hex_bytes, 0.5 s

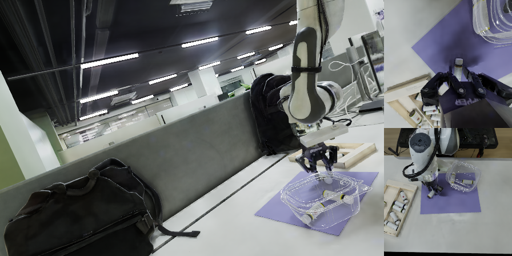R 353 373 729, 0 100 -2, -100 0 6, 41. Camera 393, -2 6 100, 93 37 0

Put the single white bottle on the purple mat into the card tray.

8008037FB800800800953
